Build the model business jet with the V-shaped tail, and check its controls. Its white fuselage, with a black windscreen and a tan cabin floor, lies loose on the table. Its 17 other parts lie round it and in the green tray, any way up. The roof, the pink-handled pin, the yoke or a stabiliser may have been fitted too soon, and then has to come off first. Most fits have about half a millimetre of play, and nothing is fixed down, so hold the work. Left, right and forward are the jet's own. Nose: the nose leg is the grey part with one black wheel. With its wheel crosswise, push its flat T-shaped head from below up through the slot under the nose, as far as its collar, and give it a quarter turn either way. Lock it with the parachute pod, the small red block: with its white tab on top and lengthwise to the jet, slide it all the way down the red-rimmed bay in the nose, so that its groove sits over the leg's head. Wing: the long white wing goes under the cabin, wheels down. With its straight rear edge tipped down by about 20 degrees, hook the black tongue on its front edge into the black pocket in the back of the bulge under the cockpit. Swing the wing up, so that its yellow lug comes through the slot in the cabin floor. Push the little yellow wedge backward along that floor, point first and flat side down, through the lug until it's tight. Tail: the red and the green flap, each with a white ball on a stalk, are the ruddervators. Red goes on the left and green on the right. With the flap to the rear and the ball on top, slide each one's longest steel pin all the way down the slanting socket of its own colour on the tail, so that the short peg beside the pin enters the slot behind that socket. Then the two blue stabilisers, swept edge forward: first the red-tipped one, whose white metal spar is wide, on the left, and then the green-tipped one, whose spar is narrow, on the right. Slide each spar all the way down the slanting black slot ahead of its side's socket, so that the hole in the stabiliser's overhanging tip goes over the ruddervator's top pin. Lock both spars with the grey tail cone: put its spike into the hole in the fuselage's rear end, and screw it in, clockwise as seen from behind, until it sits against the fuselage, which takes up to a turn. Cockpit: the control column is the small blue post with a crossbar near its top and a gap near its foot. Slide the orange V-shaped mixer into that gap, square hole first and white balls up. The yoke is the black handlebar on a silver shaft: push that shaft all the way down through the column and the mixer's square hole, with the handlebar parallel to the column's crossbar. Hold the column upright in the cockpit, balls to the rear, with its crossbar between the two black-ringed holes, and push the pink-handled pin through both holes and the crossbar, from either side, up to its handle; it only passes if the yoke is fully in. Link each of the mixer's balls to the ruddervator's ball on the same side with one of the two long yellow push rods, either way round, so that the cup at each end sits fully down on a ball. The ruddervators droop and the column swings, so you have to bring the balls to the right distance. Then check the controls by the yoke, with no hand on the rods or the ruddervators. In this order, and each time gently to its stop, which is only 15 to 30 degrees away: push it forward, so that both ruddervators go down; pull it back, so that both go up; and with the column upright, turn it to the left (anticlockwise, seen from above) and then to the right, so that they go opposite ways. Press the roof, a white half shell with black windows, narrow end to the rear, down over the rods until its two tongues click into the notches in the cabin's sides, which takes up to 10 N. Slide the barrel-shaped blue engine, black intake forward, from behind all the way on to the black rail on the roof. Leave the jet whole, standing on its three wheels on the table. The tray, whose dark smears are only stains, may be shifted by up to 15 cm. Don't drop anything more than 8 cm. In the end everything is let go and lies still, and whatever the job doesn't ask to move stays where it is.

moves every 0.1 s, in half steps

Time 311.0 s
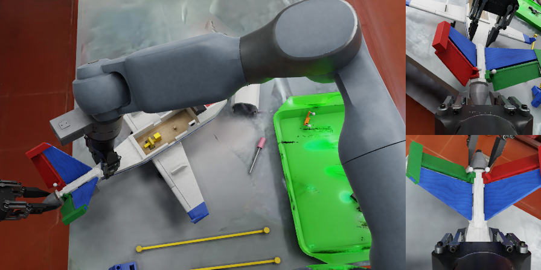C565 R438706317480597487440499580039e538603329 L412707300567573516553468421040e382606214

hold
hold
L500500500500500500460
L500500500500500500460
L500500500500500500466
L500500500500500500467
L500500500500500500467
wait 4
L500500500514500508490
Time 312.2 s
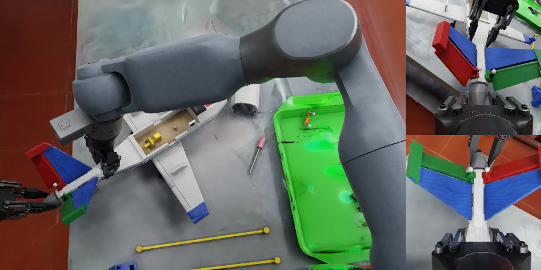C565 R438706317480597487440499580039e538603329 L412707300566573517553470421034e382606211

L500500500524500518490
L502498501536498525490
L503498502545500530490
L506498499547500531490
L507498500545500533490
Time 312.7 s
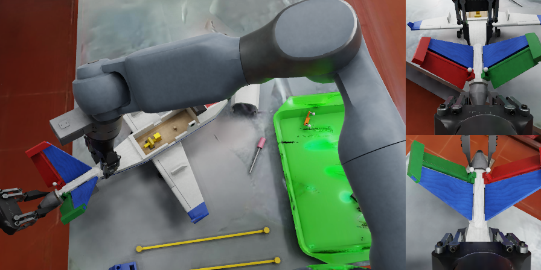C565 R437706317480597487440499580039e538603329 L411708301547576544555513418034e383610187

L507498500547500531490
L507498500547500531490
L507498500547498531490
L506498501547498531490
L506498499545500530490
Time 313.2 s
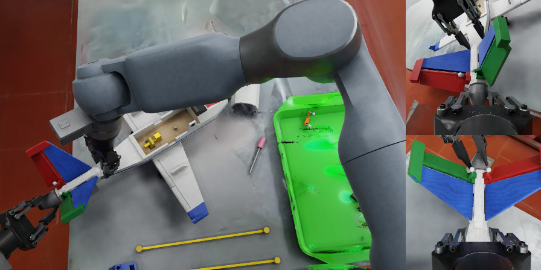C565 R437706318480597487440498580039e538603329 L411707302526561575544561434034e391618166

L506498499545500530490
L504500498545498530490
L504500498545498530490
L503502499538500526490
L501502498531500522490
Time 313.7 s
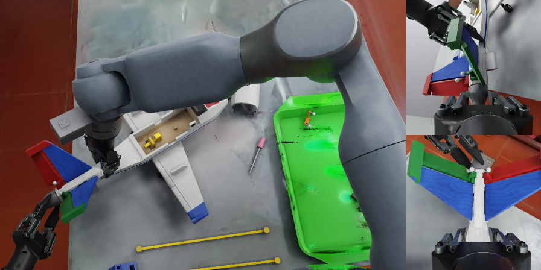C565 R437706318480597487440499580039e538603329 L411706302512533594523591465034e390617168

L500502500521500515490
L500502500515500509490
L500502500508500505490
hold
hold
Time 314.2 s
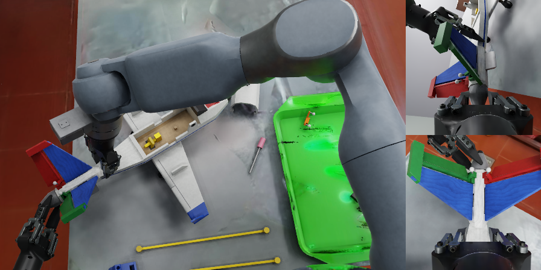C565 R437706318480597487440499580039e538603329 L411706302510525596518595474034e385614179

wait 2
L500498500500500500514
L499498502500500500510
L500498500500500500511
L500498500500500500505
hold
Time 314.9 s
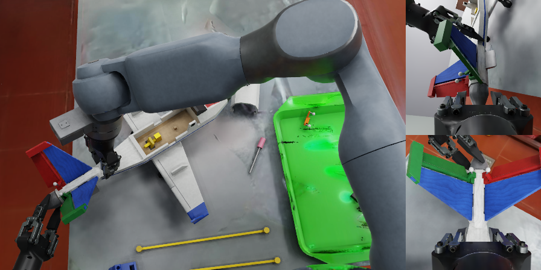C565 R437706317480597487440499580039e538603329 L411706302510525596518595473045e386614177

hold
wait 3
L489498491500500500510
L477500484500500500510
L475502487485506486509
L484502492470512472500
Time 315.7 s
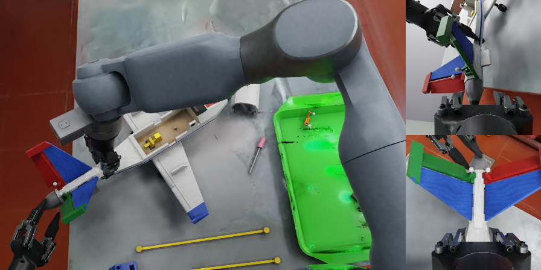C565 R437706317480597487440499580039e538603329 L410708299517533593524590464056e389616169

L483486504464514463500
L490490505460516459500
L489490507462514455500
L489498503460514454500
L486500503460512454500
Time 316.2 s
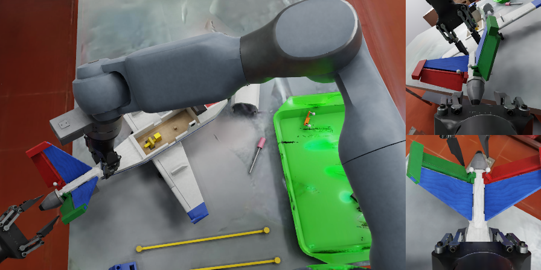C565 R437706317480597487440499580039e538603329 L411707299547550572548554431057e389616172

L483502504460510454500
L483506501457506455500
L482512498455504455500
L483514497450500459500
L483514497444500465500
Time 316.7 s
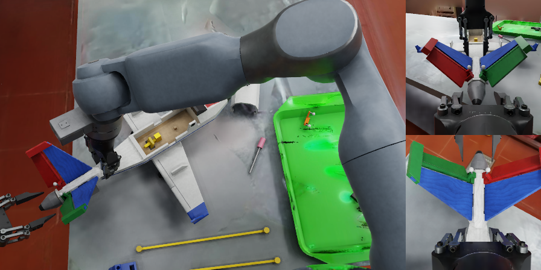C565 R437706317480597487440499580039e538603329 L411706299572549549556499417057e382610198

L488510497453500473500
L488510500463500477500
L489508498475498484500
L490508501485498493500
L494504501493498496500
